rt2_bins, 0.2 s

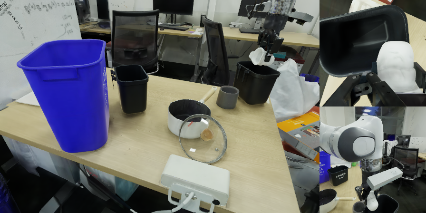R 574 -342 233, 1 -2 -100, -78 62 -2, 56. Camera 259 506 465, 64 -55 -53, -64 -77 2

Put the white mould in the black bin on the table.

0 134 116 127 128 129 137 209
